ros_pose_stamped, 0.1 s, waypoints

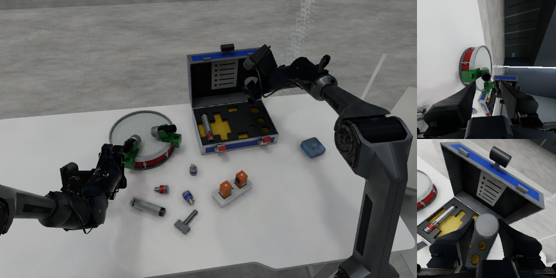R 570 -199 171, 66 36 -65, 60 -78 18, 46. L 359 189 124, 91 -12 -40, 38 -11 92, 48. Camera -107 13 723, 65 -8 -76, -10 -99 2
right_pose: {position: {x: 0.5699, y: -0.1990, z: 0.1713}, orientation: {x: -0.848, y: -0.329, z: -0.412, w: 0.054}}
right_gripper: {position: 0.0458}
left_pose: {position: {x: 0.3587, y: 0.1886, z: 0.1239}, orientation: {x: 0.644, y: 0.532, z: 0.373, w: 0.404}}
left_gripper: {position: 0.0483}

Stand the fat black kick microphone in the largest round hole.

right_pose: {position: {x: 0.5804, y: -0.2150, z: 0.1532}, orientation: {x: -0.816, y: -0.408, z: -0.402, w: 0.078}}
right_gripper: {position: 0.0014}
left_pose: {position: {x: 0.3593, y: 0.1878, z: 0.1244}, orientation: {x: 0.644, y: 0.532, z: 0.373, w: 0.405}}
left_gripper: {position: 0.0491}
